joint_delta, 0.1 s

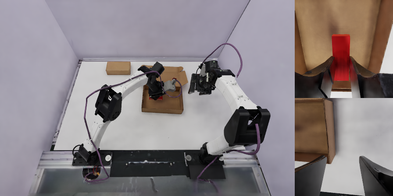R joints 0 91 75 -49 -5 6, 349 -279 155, 42 9 -90, -8 -99 -14, 59. L joints -41 135 120 -58 22 48, 362 -52 78, -3 -44 -90, -100 4 2, 27. Camera -108 13 853, 51 -1 -86, 0 -100 1

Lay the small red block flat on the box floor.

R500500500500500500501 L511513533495521511473
